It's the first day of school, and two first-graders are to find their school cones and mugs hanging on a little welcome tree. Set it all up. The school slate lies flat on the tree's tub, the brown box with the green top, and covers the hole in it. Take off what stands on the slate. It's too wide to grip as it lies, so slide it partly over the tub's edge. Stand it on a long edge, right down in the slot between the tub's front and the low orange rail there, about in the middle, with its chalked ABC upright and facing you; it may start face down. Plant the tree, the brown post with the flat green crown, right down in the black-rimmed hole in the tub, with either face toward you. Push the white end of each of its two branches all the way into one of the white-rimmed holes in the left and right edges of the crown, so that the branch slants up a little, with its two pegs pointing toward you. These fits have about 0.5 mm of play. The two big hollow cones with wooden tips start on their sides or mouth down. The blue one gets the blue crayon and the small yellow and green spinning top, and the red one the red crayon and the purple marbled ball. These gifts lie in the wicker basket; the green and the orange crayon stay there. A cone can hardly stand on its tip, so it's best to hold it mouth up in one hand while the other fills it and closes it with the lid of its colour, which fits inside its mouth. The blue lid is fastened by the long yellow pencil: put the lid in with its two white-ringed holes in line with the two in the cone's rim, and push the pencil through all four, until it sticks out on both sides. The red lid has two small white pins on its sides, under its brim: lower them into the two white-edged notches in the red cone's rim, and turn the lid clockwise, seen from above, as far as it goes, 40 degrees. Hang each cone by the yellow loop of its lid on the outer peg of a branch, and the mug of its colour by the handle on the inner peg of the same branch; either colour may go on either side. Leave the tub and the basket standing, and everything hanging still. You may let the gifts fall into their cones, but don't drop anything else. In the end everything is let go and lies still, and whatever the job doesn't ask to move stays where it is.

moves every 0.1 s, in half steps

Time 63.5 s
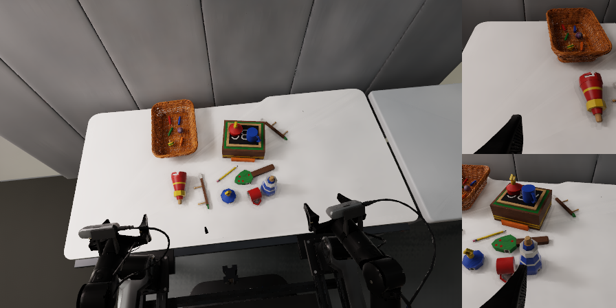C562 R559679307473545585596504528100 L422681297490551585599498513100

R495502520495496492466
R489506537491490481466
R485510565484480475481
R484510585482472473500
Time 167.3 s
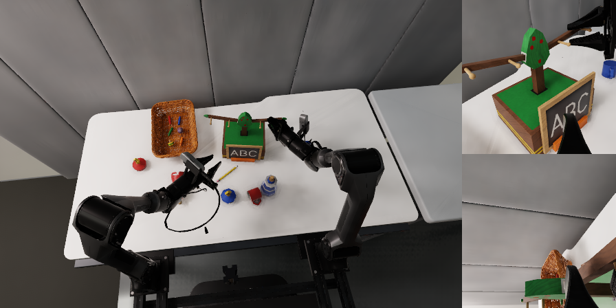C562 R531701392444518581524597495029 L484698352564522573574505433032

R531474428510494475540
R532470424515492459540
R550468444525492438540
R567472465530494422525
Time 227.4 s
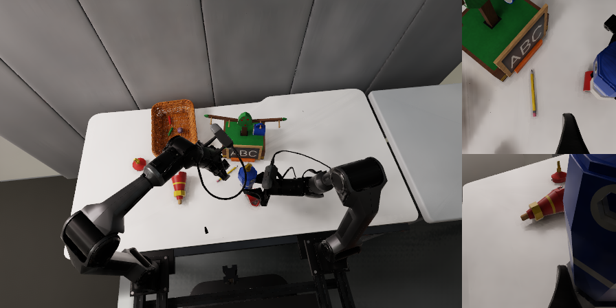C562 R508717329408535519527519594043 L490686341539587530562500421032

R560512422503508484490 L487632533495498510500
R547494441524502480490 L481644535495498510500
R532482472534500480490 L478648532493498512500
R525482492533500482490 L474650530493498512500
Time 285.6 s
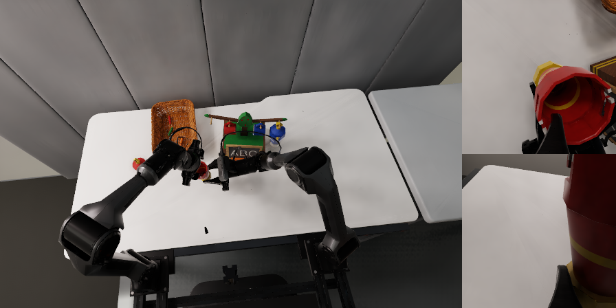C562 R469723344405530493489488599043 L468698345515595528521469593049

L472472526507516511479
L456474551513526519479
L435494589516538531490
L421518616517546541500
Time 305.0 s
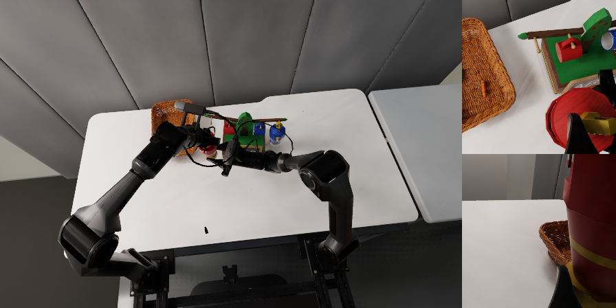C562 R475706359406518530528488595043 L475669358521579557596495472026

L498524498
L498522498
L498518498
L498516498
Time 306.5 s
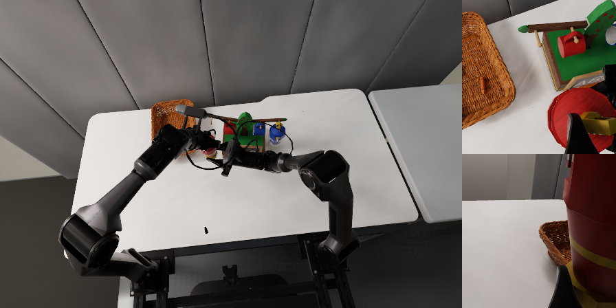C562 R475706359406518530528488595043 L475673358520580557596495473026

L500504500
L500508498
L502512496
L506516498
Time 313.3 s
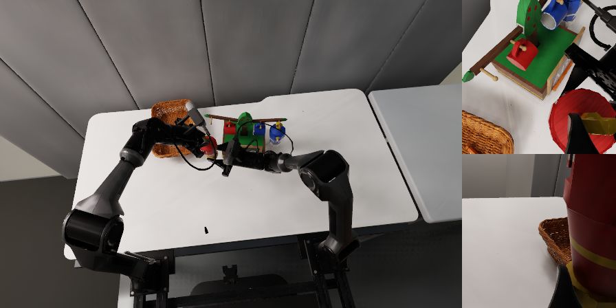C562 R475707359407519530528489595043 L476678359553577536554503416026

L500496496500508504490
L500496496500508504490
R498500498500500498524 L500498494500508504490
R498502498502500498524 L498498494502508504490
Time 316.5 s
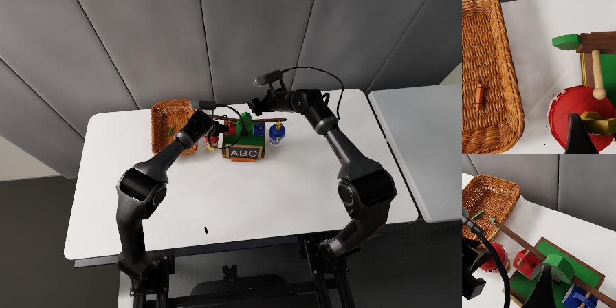C562 R517671389454567559584511553066 L476704386501587549600501496026

R502508498 L502496500
R500504498
hold
hold
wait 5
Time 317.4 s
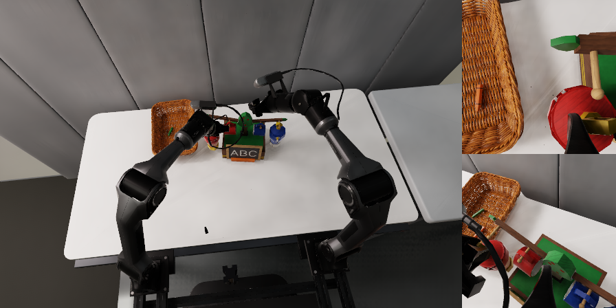C562 R517672389454567558584512553066 L476703386501587550600501496026

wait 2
L500498504502502502490
L499496508
L499494512504502504490
L501494514504504506490
L499500510502504506490
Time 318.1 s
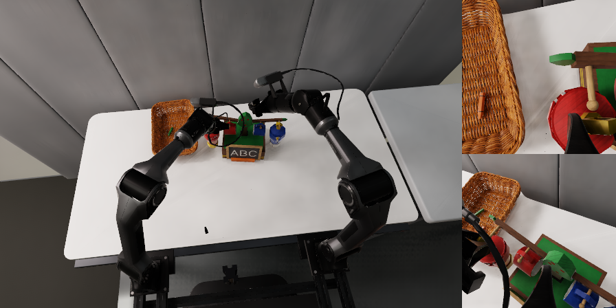C562 R517672389454567558584512553066 L476700388501585553600501495026

L500508506498502506490
L498514502496502504490
L498514500496502504490
L496514498
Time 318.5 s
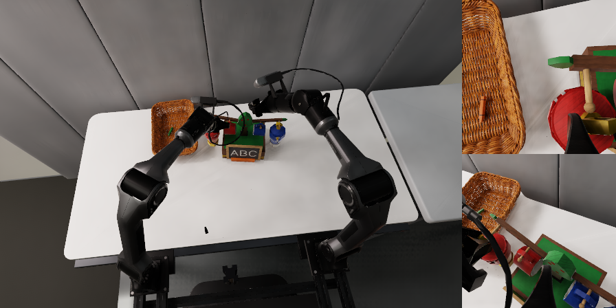C562 R517672389454567558584512553066 L477700388501585553600502495026

L498514498
L498514498
L498512498
L498508500
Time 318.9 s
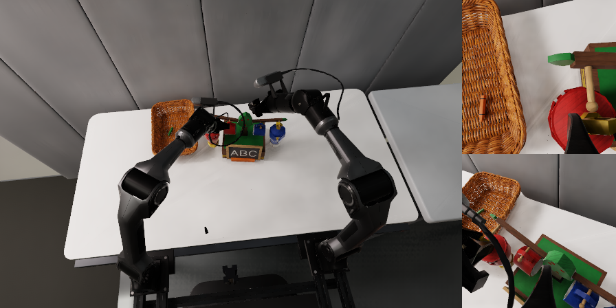C562 R517672389454567558584512553066 L476702388500585552600503494026

L498504500
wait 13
L500502500500502502490
L498502502
L498502502500504500490
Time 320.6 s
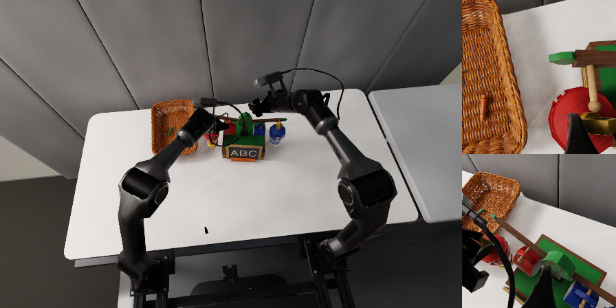C562 R517672389454567558584512553066 L476702388500586551600504493026

hold
hold
hold
hold
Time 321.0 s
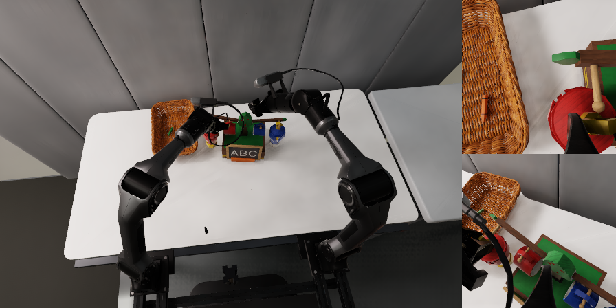C562 R517672389454567558584512553066 L476702388500586551600504493026

hold
hold
hold
hold
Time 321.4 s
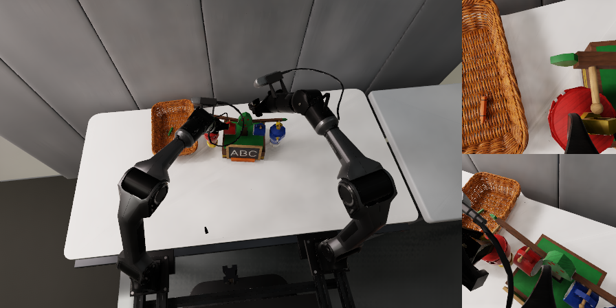C562 R517672389454567558584512553066 L476702389501586551600504492026

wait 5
L502500500
L502500502
L502498506
L501498510
L503498514
L501500516
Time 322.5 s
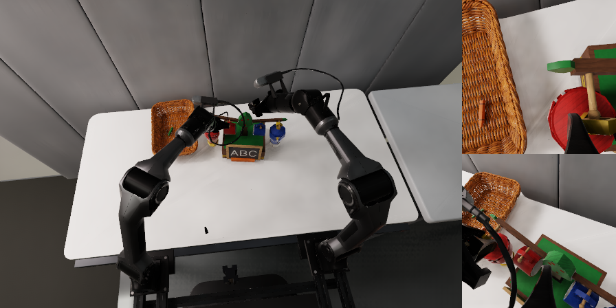C562 R517672389454567558584512553066 L477702390502585552600503491026

L499502516
L499500516
L499500516
L499500516
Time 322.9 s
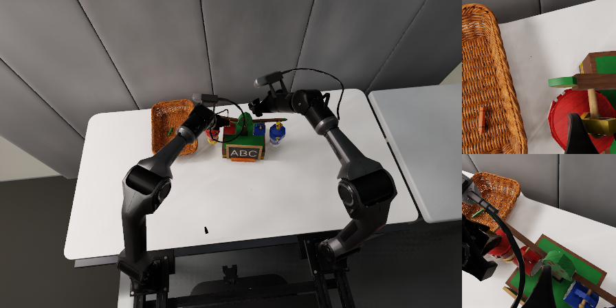C562 R517672389454567558584512553066 L477702393502585552600503491026

L499500514
L497502512
L496502506
L496502502
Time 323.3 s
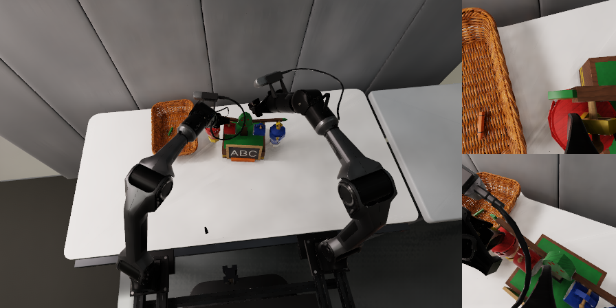C562 R517672389454567558584512553066 L477702394502585552600503491026

L496502500
hold
hold
hold
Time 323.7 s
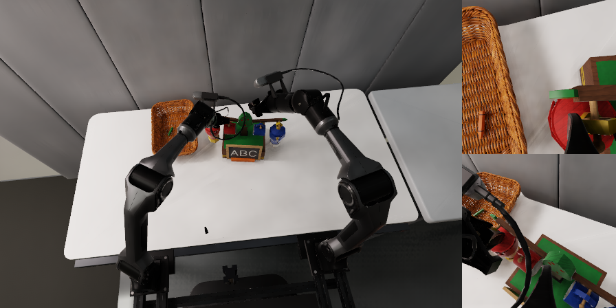C562 R517672389454567558584512553066 L477702394502586552600503492026

hold
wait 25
L500502500
L500504502
L500506502
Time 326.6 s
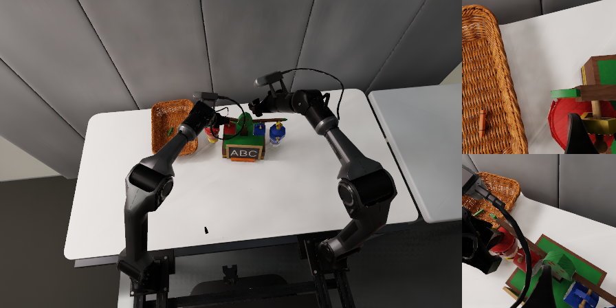C562 R517672389454567558584512553066 L477703394501586551600504492026

L498508502
L498506502
hold
L500502500500502500521
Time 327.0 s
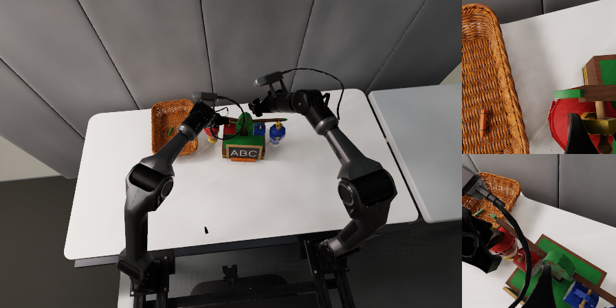C562 R517672389454567558584512553066 L476703395501586551600504492029

L502502500500502500521
L500492494500502502513
L499482486
L500466472500496494500
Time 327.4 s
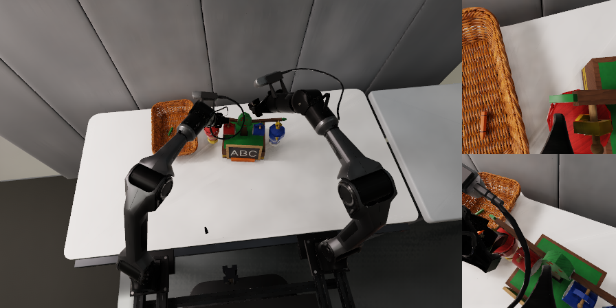C562 R517672389454567558584512553066 L476701394501585552600503492045

L503452460499492488500
L512454451498478470500
L520458449500466452500
L524468450499454436500
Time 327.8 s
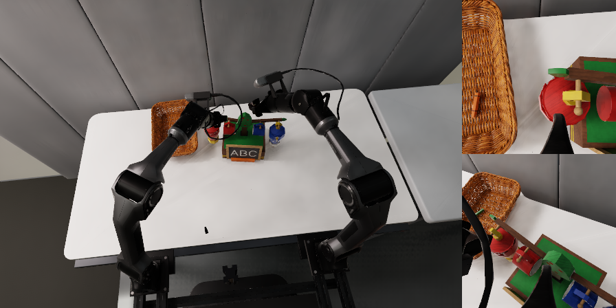C562 R517672389454567558584512553066 L477693388509584554599486505045

L524472454499448428500
L517476465497454438500
L510480475498462450500
L505488486498478470500
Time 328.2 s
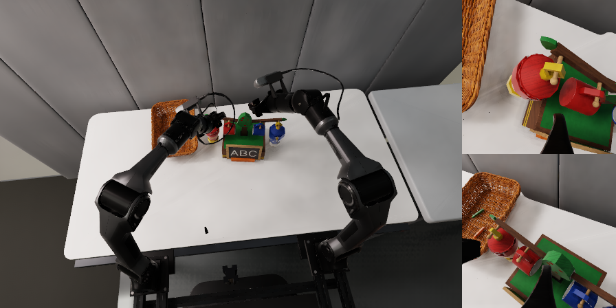C562 R517672389454567558584512553066 L479689382522579557586456528045

L503496492499488486500
L500500496498496494500
L498502496
L498500496
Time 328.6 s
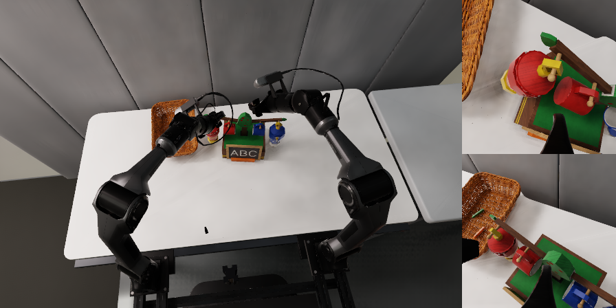C562 R517672389454567558584512553066 L480689382523578558583453530045

hold
hold
hold
hold
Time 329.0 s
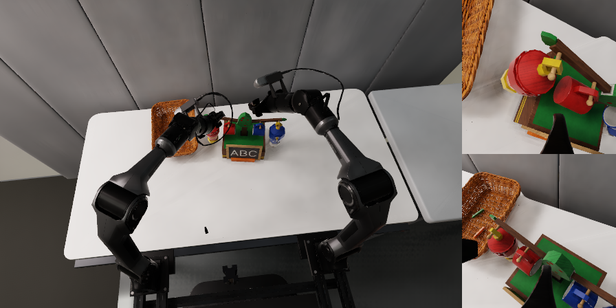C562 R517672389454567558584512553066 L480689382524578558582452531045

hold
hold
hold
hold
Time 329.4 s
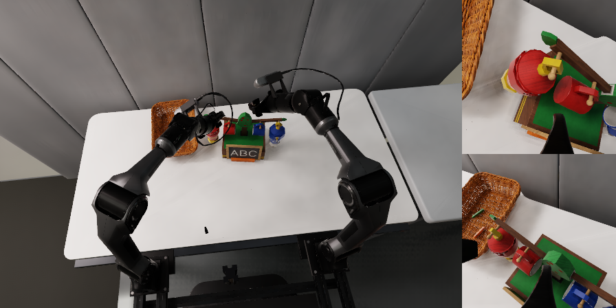C562 R517672389454567558584512553066 L480689382524578558582452531045

hold
hold
hold
hold
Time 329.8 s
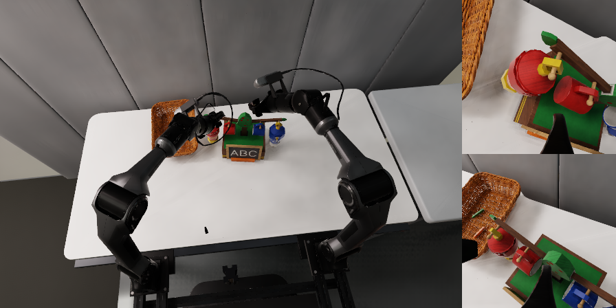C562 R517672389454567558584512553066 L480689382524578558582452531045

hold
hold
hold
hold
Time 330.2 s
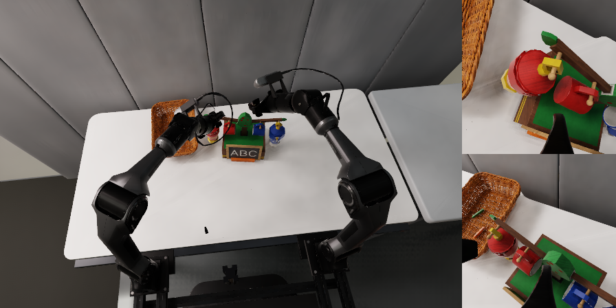C562 R517672389454567558584512553066 L480689382524578558582452531045

done
